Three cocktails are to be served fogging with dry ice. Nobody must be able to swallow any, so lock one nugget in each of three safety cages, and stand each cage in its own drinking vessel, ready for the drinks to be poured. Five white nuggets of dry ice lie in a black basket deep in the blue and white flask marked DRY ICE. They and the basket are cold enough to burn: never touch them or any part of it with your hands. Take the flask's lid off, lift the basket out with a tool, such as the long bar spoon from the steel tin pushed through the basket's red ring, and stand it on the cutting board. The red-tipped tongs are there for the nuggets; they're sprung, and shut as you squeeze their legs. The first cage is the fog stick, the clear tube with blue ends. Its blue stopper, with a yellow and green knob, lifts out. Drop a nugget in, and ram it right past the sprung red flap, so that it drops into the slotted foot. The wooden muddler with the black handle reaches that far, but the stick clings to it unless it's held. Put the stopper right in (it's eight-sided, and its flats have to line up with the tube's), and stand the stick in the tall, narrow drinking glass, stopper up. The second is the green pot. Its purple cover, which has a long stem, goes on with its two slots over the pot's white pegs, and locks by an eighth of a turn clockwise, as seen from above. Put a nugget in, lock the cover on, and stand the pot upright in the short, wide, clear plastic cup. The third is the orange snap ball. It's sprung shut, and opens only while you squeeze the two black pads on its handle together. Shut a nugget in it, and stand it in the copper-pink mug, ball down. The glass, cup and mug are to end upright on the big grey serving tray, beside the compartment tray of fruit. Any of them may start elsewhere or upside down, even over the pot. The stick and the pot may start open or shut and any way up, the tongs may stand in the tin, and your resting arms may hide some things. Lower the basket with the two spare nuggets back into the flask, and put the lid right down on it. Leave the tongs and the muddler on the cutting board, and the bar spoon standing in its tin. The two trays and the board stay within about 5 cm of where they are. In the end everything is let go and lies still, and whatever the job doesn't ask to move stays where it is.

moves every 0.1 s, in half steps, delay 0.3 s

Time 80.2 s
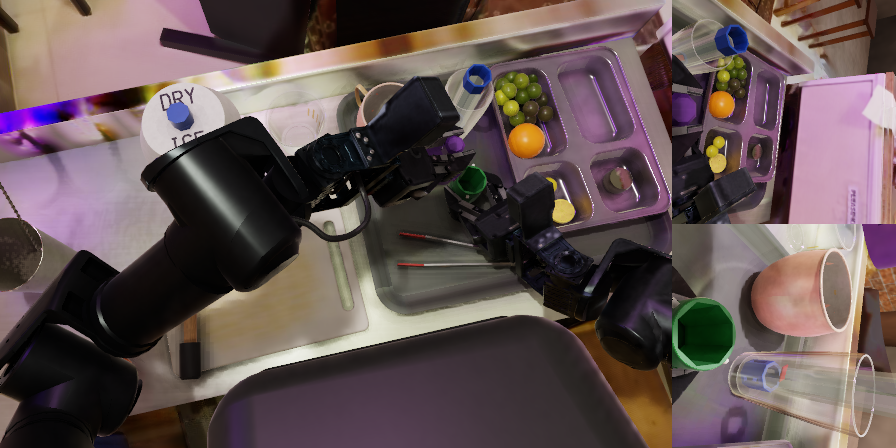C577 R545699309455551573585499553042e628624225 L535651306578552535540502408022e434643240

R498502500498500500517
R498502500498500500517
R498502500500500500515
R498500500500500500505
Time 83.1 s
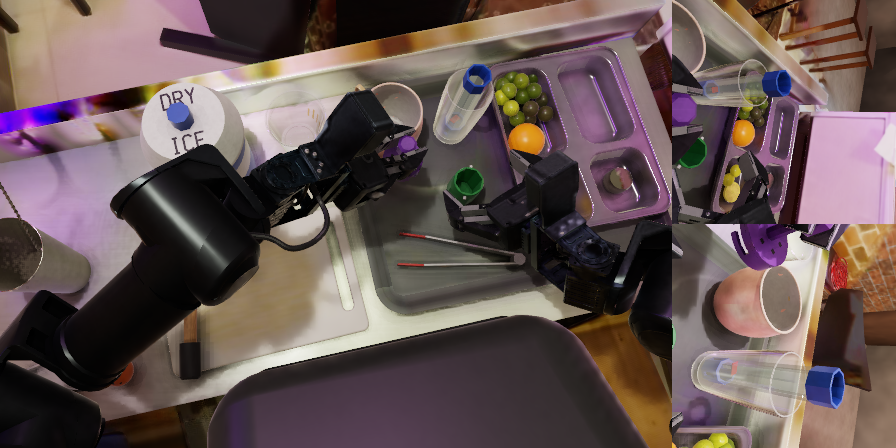C577 R545681309455550574585500552102e635611230 L515665311572549549556500417022e420644225

L388572469497480504490e446468427
L427544476497486504490e468478455
L468522488498494502490e486490479
L491506494
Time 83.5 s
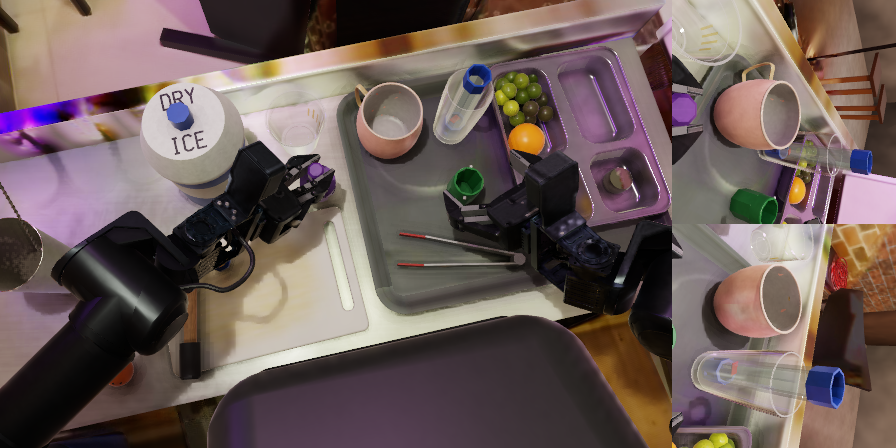C577 R545681309455550574585500552102e635611230 L489683307561549562571500430022e407640208

L496502497
L496504499
hold
hold
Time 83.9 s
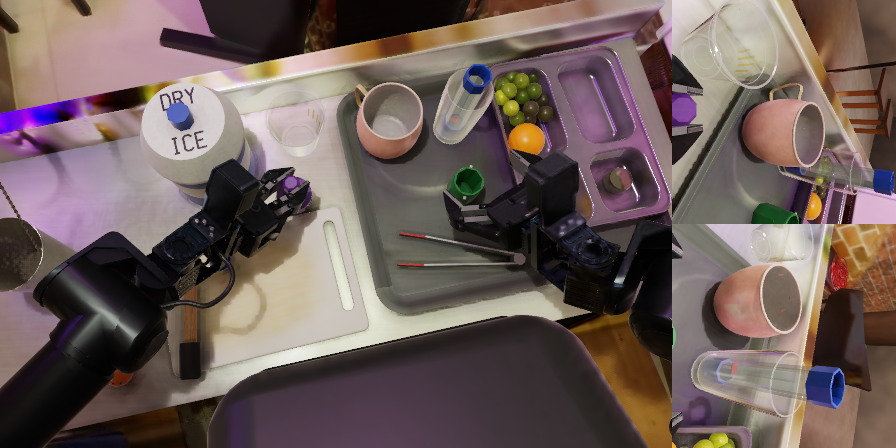C577 R545681309455550574585500552102e635611230 L485685306559550563573500431022e404638204

L498514500
L498526500
L501528496
L501530494
L501532496
L501524494
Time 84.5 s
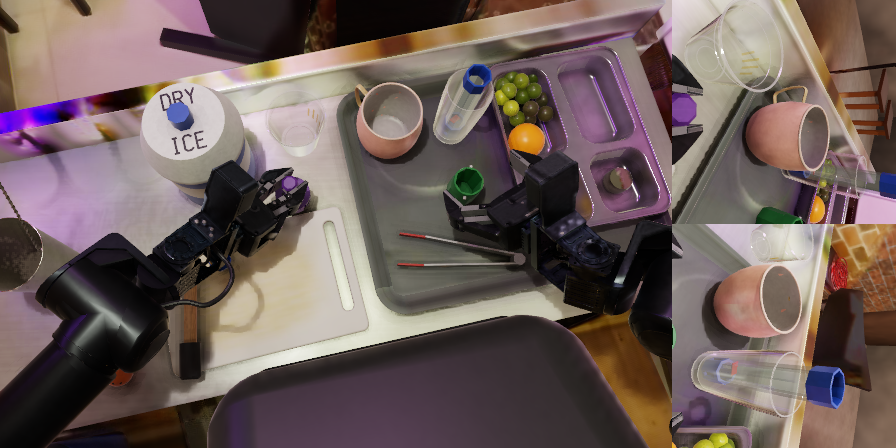C577 R545681309455550574585500552102e635611230 L484688306559550563573500432022e405639204

L501512494
L501504494
L501504494500502502522
L501504496500502502522
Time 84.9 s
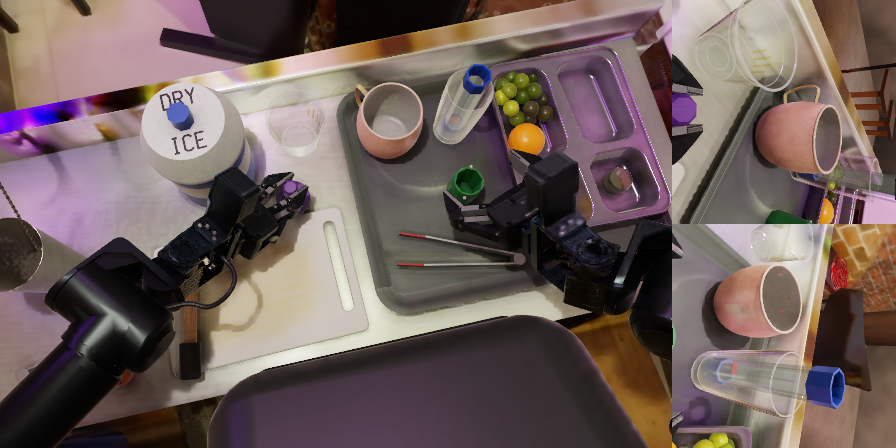C577 R545681309455550574585500552102e635611230 L484691306559550563573500432022e406640204

L501504496500500500518
L500502498500500500506
hold
L498504498
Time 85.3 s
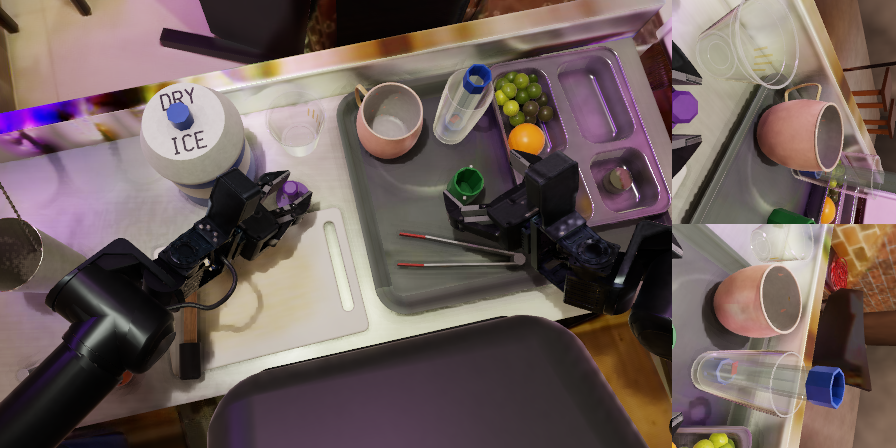C577 R545681309455550574585500552102e635611230 L484692306559550563573500431042e406640204

L498504498
hold
L492490490
L485476483
L475456473
L467446468
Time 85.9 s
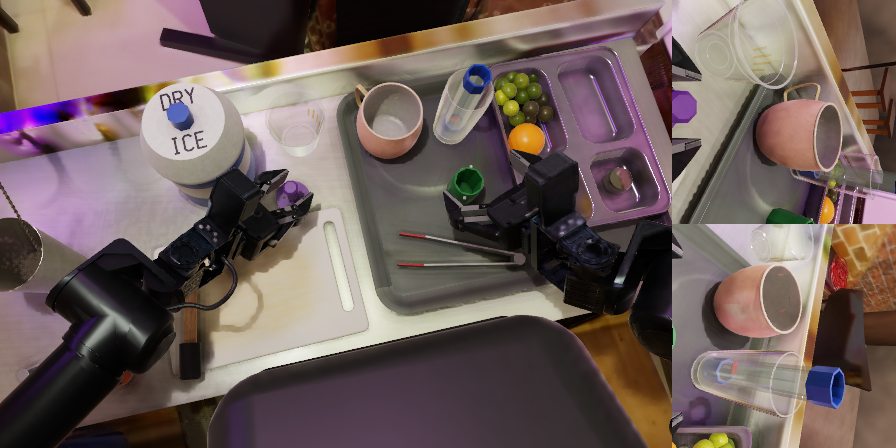C577 R545681309455550574585500552102e635611230 L484691305560550563573500431043e404638203

L466442465
L468442466
L478432478502496500500
L486422487504494501500
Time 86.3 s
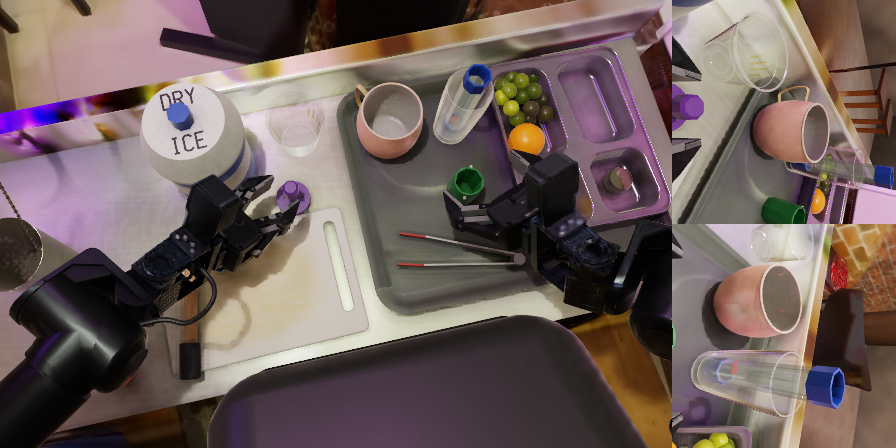C577 R545681309455550574585500552102e635611230 L478681299560550563573500431043e398632199

L497406495509484498517
L498400500514474499517
L503398496515472497512
L501400496515472495500
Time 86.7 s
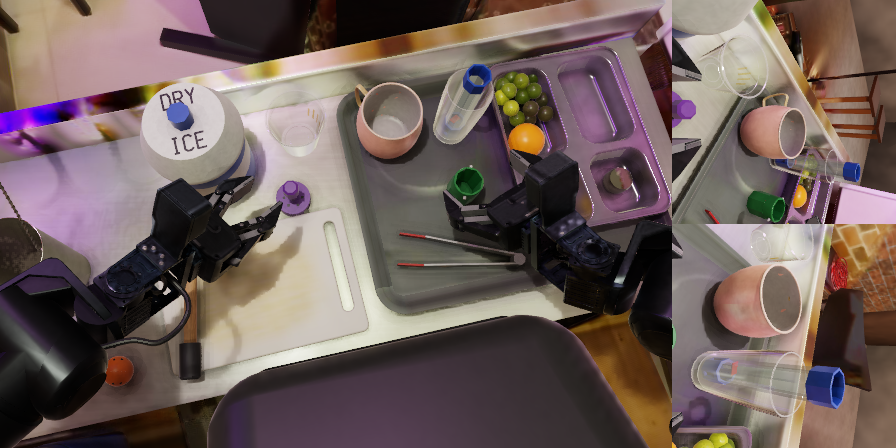C577 R545681309455550574585500552102e635611230 L475665297555548569578501437049e392624195

L502422498513478496500
L505444497509486498500
L502472498504494499500
L502488500
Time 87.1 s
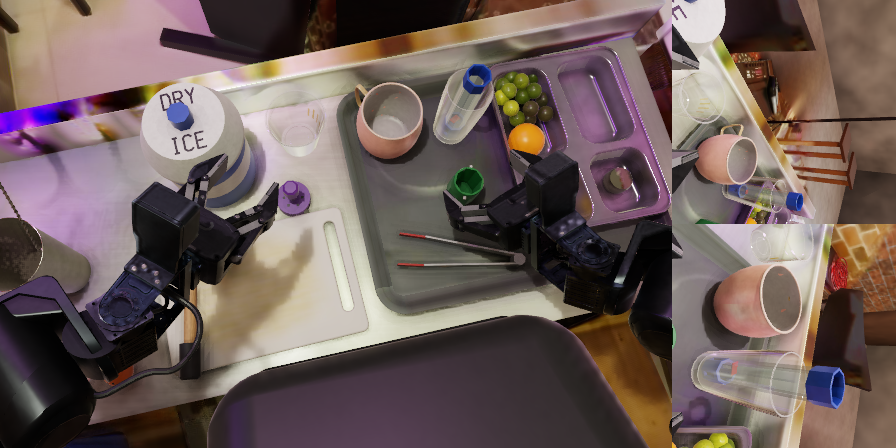C577 R545681309455550574585500552102e635611230 L474646297540539583589505454060e391623194

hold
hold
L490496510502492498500e507510495
L463496536509474494500e530538481
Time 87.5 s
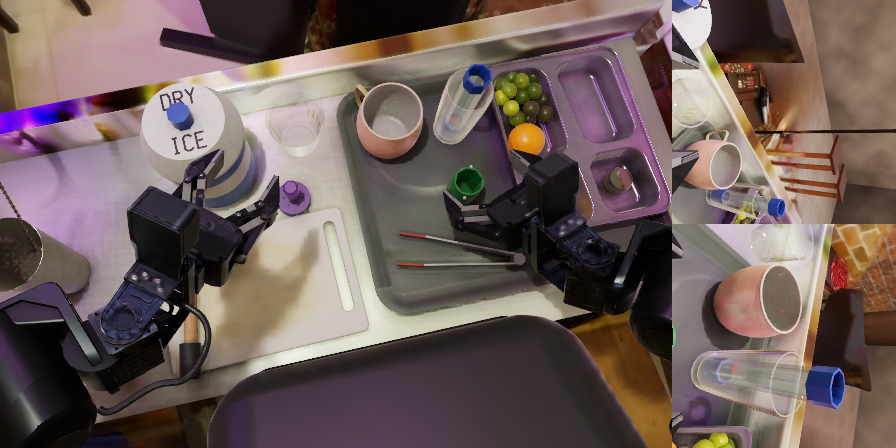C577 R545681309455550574585500552102e635611230 L475643297539537584590505457060e393626193

L427506556514454488500e558564464
L399524552511440486500e577574449
L396536532506442489500e579562449
L425532510501458492500e556540462
L467522500499482496500e526516482
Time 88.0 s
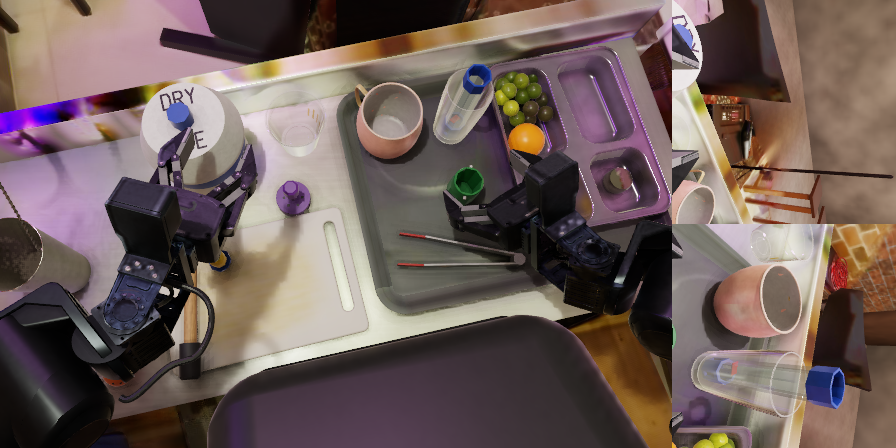C577 R545681309455550574585500552102e635611230 L461643306514527595599503485060e401633189

L492508499
hold
hold
hold
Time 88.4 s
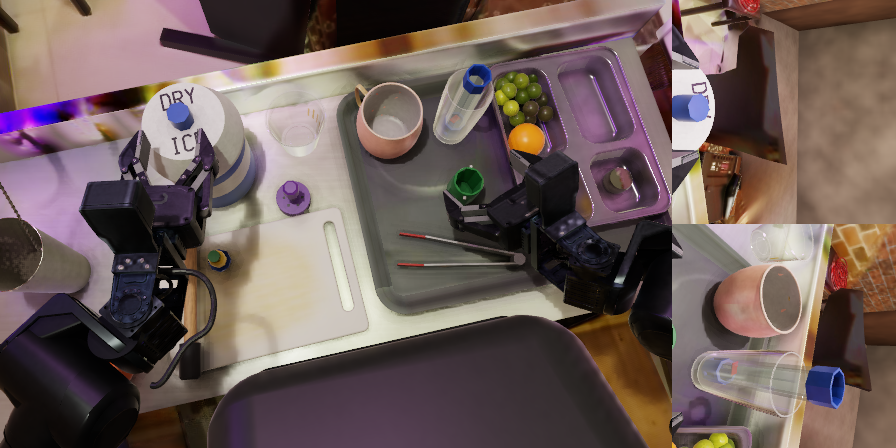C577 R545681309455550574585500552102e635611230 L452647308497526597600500503060e409640183

hold
L498506512
L498512522
L498510520
L500510520
L500510524
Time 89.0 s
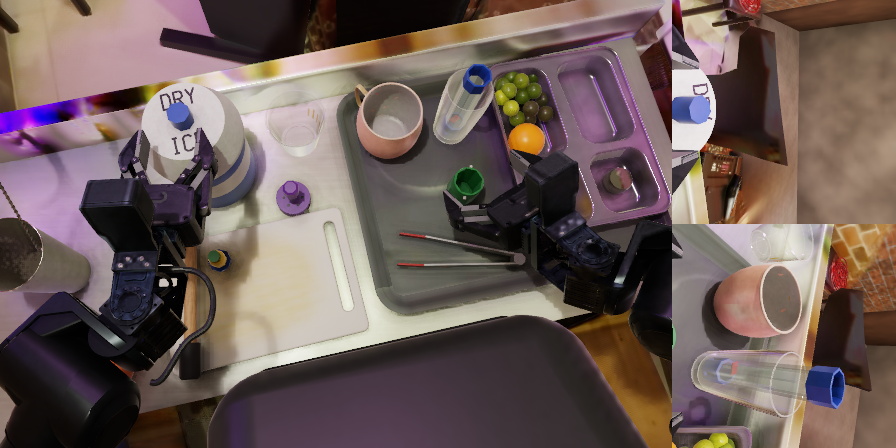C577 R545681309455550574585500552102e635611230 L451648310497526597600500503060e410641184

L499512526
L499512526
L501512527
L501512527
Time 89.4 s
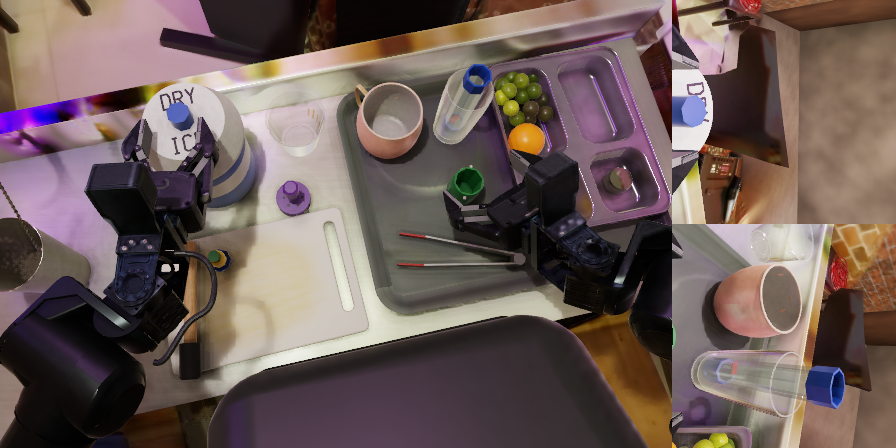C577 R545681309455550574585500552102e635611230 L451650314497526597600500503060e411642188

L501512527
L501506516
L503500507
L502498500500500500460
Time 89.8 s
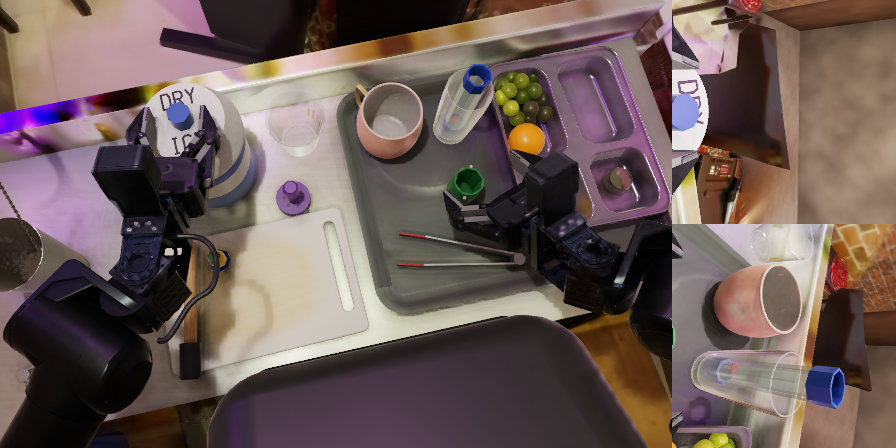C577 R545681309455550574585500552102e635611230 L451653319497526597600500503060e412644191

L502500500500500500460
L502500500500500500460
L502500500500502500478
L502500500500500502482
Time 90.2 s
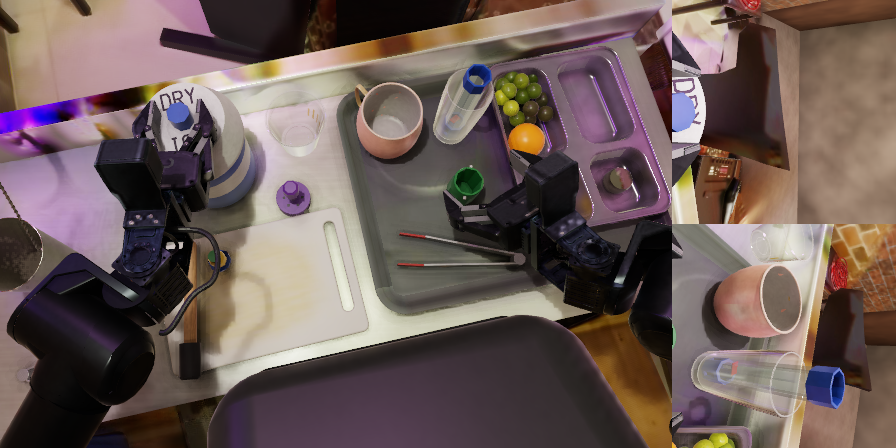C577 R545681309455550574585500552102e635611230 L451653320497526597600500503031e413645192

L500500500500500502482
L502500500500500500482
L502492500
L500486500
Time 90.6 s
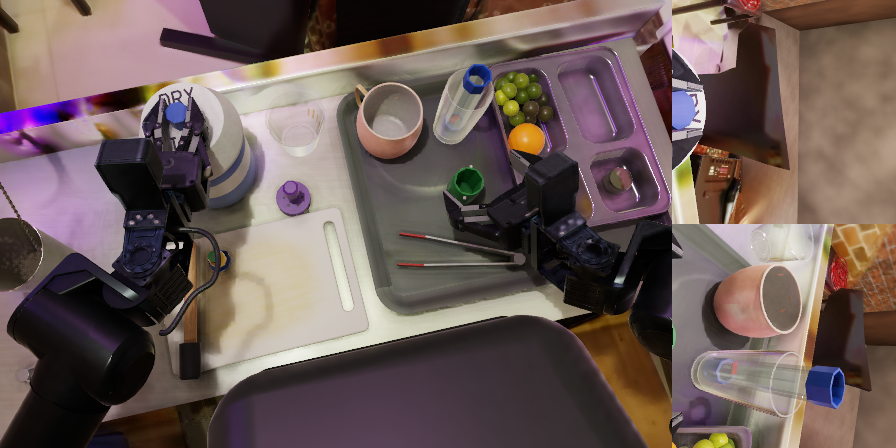C577 R545681309455550574585500552102e635611230 L451653320497526597600500503028e413645192

L500458502
L500432502
L499428504
L499444504
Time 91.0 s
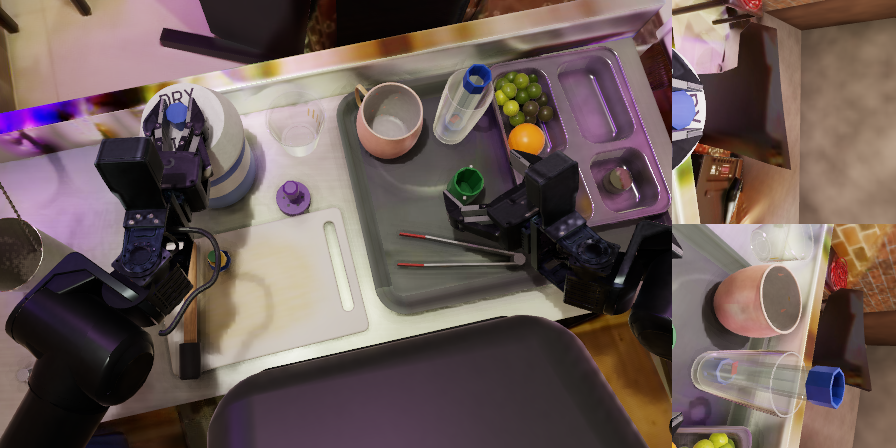C577 R545681309455550574585500552102e635611230 L451652319497528596600500503028e412644193

L499468504
L500482502
L500494500
L500494500
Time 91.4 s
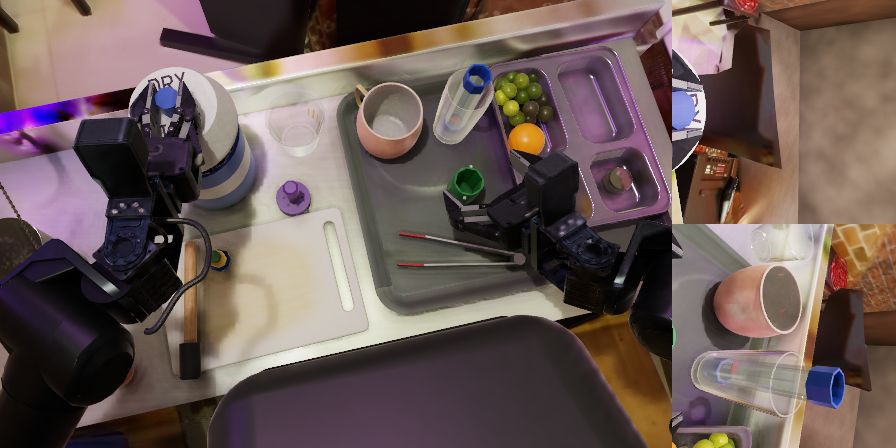C577 R545681309455550574585500552102e635611230 L451642320497526596600500503028e412644196

L500496500
L500496500
L502496500
L502496500
L502496500
L500496500
L500496500
L502496500
L502496500
L502496500
L502496500
L502496500
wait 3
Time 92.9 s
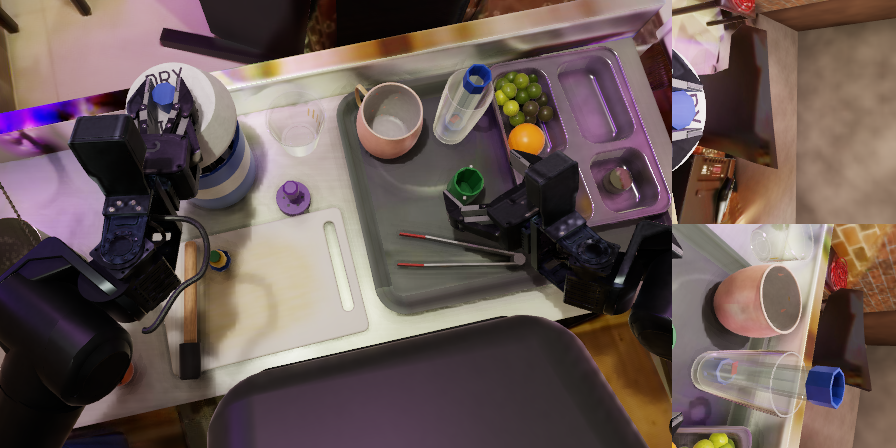C577 R545681309455550574585500552102e635611230 L451641320497526597600500503028e411644196

hold
L485502491500496500490e494494489
L451506467500484500490e479480459
L416510436500472500490e463460426
L406512413498466502490e454442410
L416508407498468502490e453430414
L438504419498476500490e459432433
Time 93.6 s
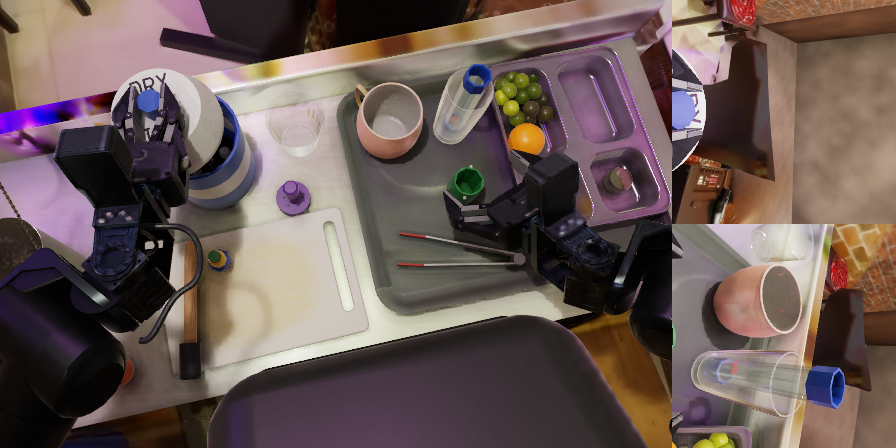C577 R545681309455550574585500552102e635611230 L442641314486525596599500514028e408640190

L463504446496486499490e473452458
L486506477e489478484
L497502493
hold
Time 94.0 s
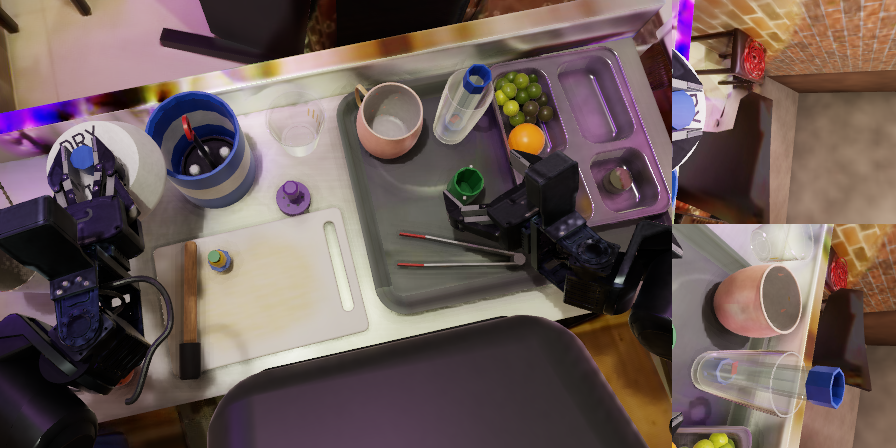C577 R545681309455550574585500552102e635611230 L429641299469526592595500532028e401630177

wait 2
L489508504500498500490e504504499
L466528516502490500490e520522500
L442558528502480498490e543544500
L433590534503476496490e562562505
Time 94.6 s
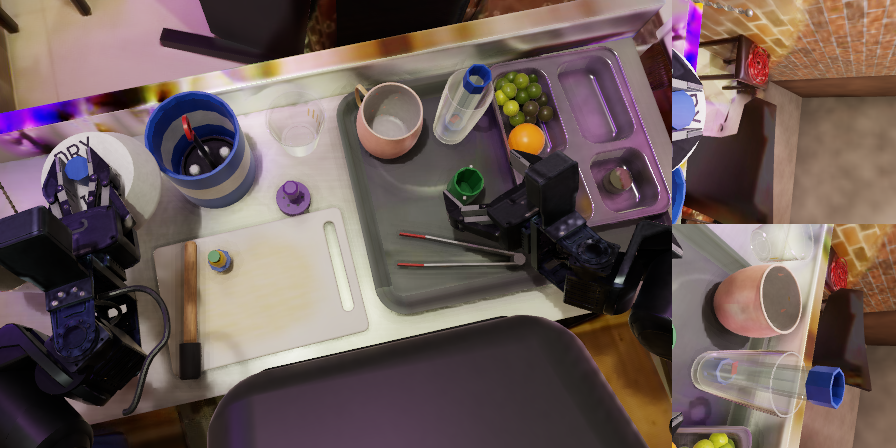C577 R545681309455550574585500552102e635611230 L428641298469526591595500533028e401630176

L439612535500478498490e575568512
L458628531496480497490e584568520
L482628529494484497490e587564526
L507620526492492497490e580552529
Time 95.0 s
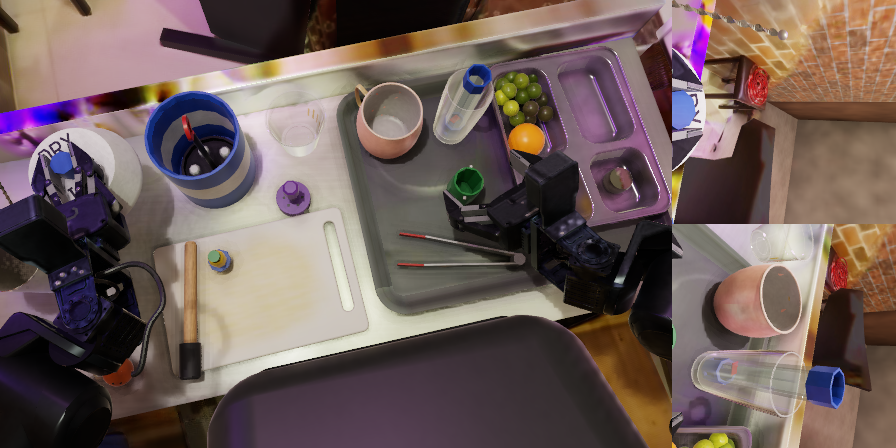C577 R545681309455550574585500552102e635611230 L416657305456524586589499546028e411639177

L520594522494496497490e564538526
L518558513e541522518
L511524508e519510510
L503506505
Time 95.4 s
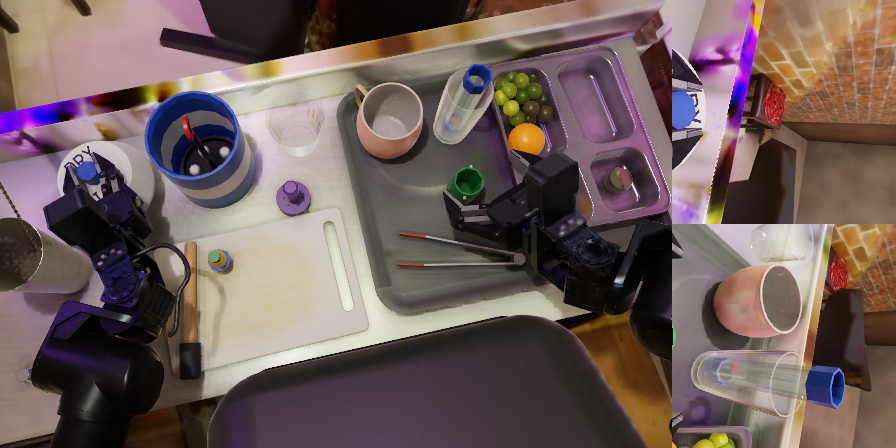C577 R545681309455550574585500552102e635611230 L415680309450527582585500552028e425649180

hold
hold
hold
L500512502
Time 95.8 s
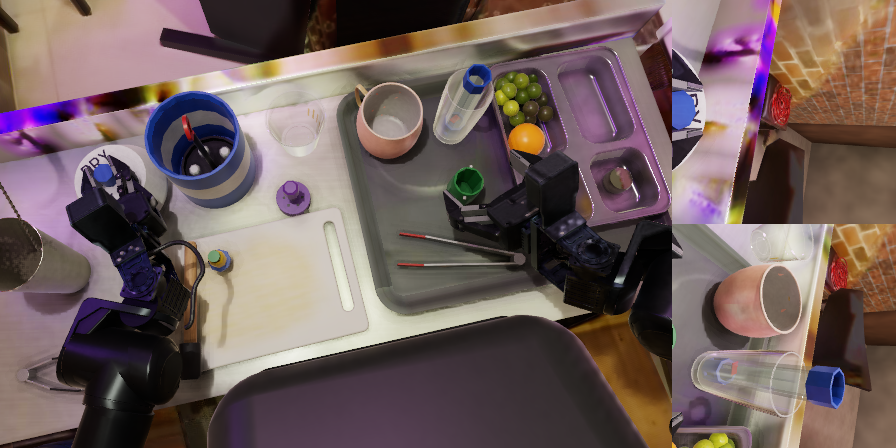C577 R545681309455550574585500552102e635611230 L416683310449528582585500553028e429651182

L500524500
L500524500
L502524500
L502524502
L502520500
L500508500
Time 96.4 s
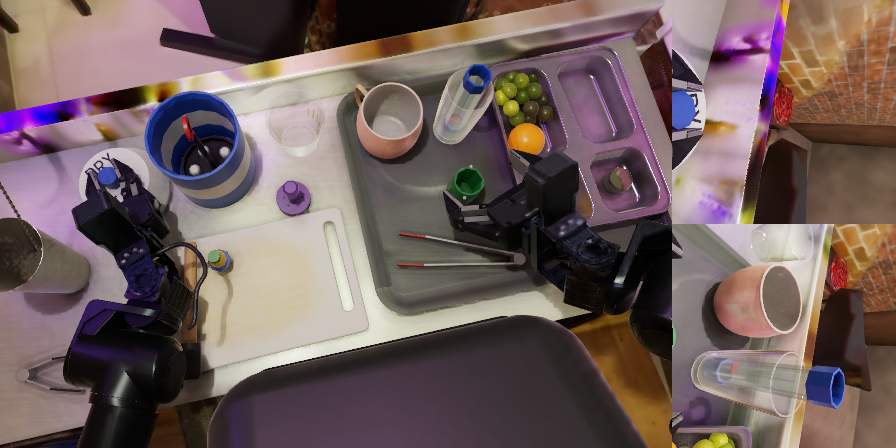C577 R545681309455550574585500552102e635611230 L416687310449527582585500553028e430651183

L500506498496502499520
L500506498496502499520
L500506498498500500516
L498504498498500500505
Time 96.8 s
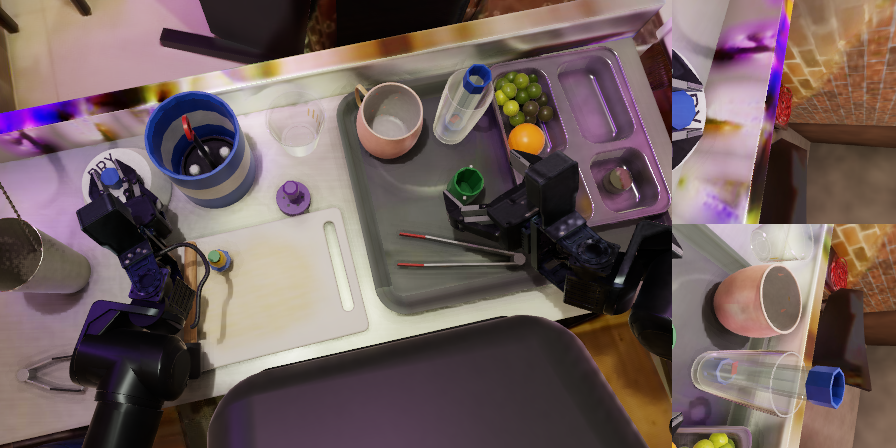C577 R545681309455550574585500552102e635611230 L416689311450527582585500552030e431652183

L498504498
L498504498
L498504498
L504490489
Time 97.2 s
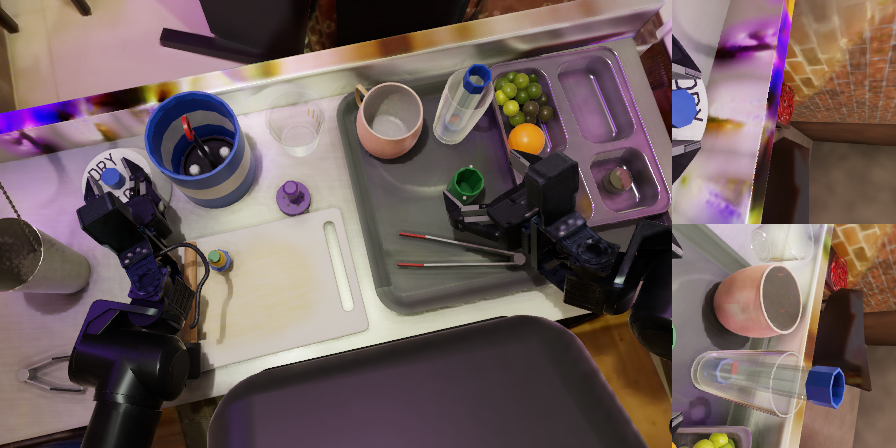C577 R545681309455550574585500552102e635611230 L417689311450528582585500552046e430651183

L508476481
L513454476
L515440472
L526434456502500500523
L535438441502500500523
L541444430498500500516
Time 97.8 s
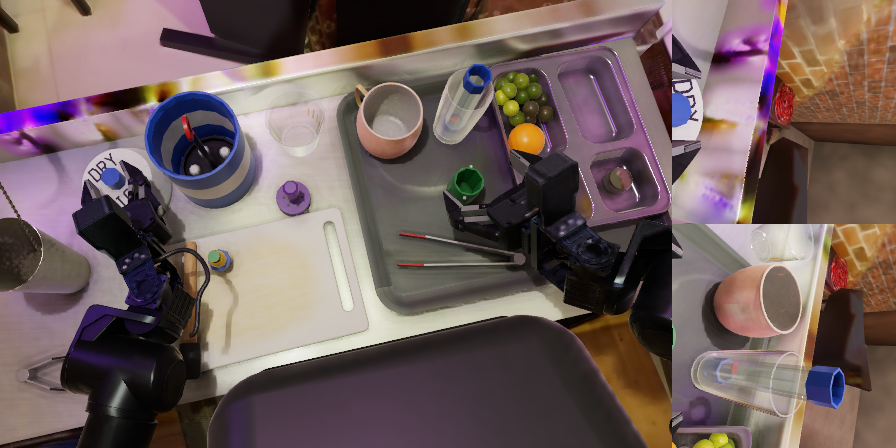C577 R545681309455550574585500552102e635611230 L419680307450529582585500552046e429649178

L544444429
L543442431
L546446429
L537460446
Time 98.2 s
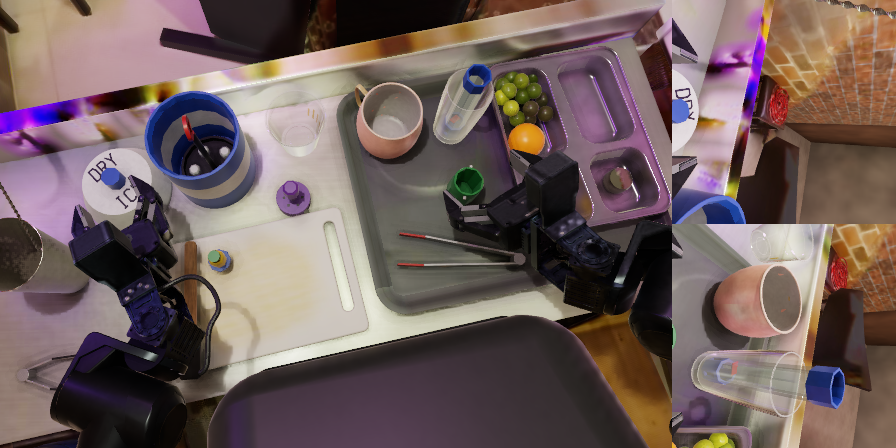C577 R545681309455550574585500552102e635611230 L426667294449528581585500553069e427645168

L528474460
L514488480
L506498491
hold
